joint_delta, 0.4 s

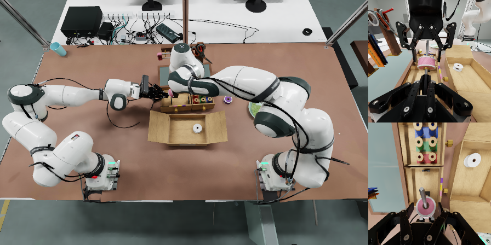R joints 61 36 -11 -84 16 126 129, 436 81 163, -1 16 -99, -100 -8 0, 74. L joints 54 80 -65 -140 62 178 40, 433 135 129, 7 -90 -42, -100 -7 0, 18. Camera -110 8 1027, 37 1 -93, 0 -100 -1

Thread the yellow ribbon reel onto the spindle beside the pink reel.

R509471475523495435498502 L500500500500500500500483
